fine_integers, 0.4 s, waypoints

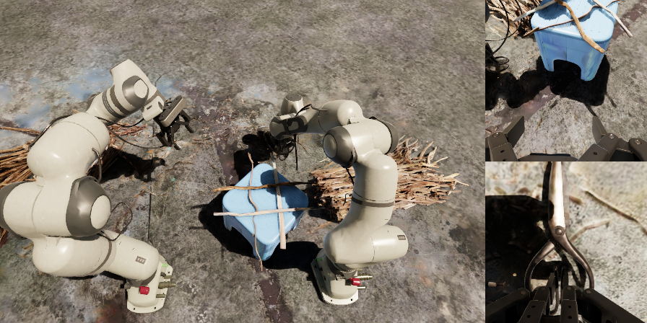R 581 -226 27, -10 2 -99, -31 -95 1, 14. L 419 207 353, -27 -47 -84, -87 50 0, 88. Camera -192 13 1213, 51 -2 -86, -4 -100 1
58124,-22643,2745,-30899,4942,1635,1366,41941,20690,35314,13080,-22630,3864,8820

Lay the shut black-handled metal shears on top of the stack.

55210,-21638,18672,-30920,4320,1695,16,41942,20689,35317,13081,-22634,3865,8820
